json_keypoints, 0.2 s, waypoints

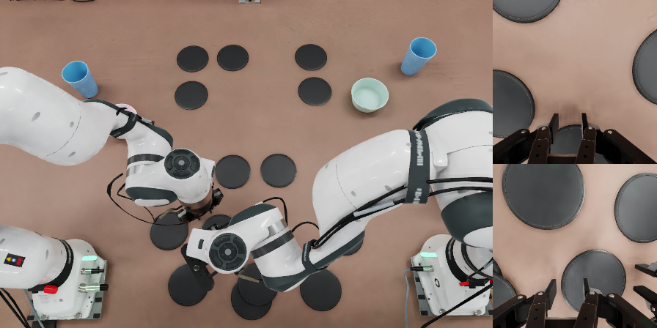R 43 93 30, 16 10 -98, 83 53 19, 42. L 145 156 23, -5 0 -100, 51 -86 -3, 36. Camera -90 17 1032, 36 1 -93, -1 -100 -2
{"right": {"points": [24.4, 80.4, 148.2, 18.0, 76.2, 24.6, 68.9, 109.0, 36.2]}, "left": {"points": [151.4, 155.8, 142.5, 159.6, 132.1, 21.9, 130.8, 179.9, 23.5]}}

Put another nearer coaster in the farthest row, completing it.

{"right": {"points": [24.3, 80.5, 148.2, 17.8, 76.1, 24.5, 69.0, 109.1, 36.2]}, "left": {"points": [154.8, 151.7, 143.7, 165.8, 124.4, 24.1, 135.5, 171.2, 23.6]}}
